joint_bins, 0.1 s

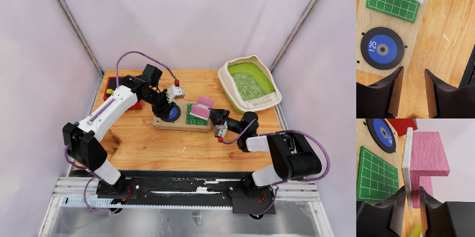R joints 10 88 19 66 -56 -69, 326 -122 157, 41 91 -3, 37 -14 92, 19. L joints -28 94 90 -60 28 42, 296 79 201, 10 -59 -80, -97 -22 4, 35. Camera -115 11 854, 50 2 -86, 2 -100 -2

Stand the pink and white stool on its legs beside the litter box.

119 116 127 113 127 149 0 133 123 120 134 125 123 104
